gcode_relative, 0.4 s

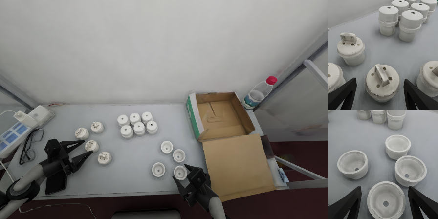R 358 -176 47, 68 55 -48, 62 -78 -1, 60. L 463 197 46, 66 -65 -39, -70 -71 0, 60. Camera 299 -96 579, 53 -5 -84, -4 -100 3

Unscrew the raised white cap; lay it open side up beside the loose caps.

T1 G91 G1 X0.7 Y-0.3 Z21.2 A0.0 B0.0 C0.0 S61.2
T2 G91 G1 X-6.4 Y4.4 Z17.8 A0.0 B0.0 C0.0 S60.8
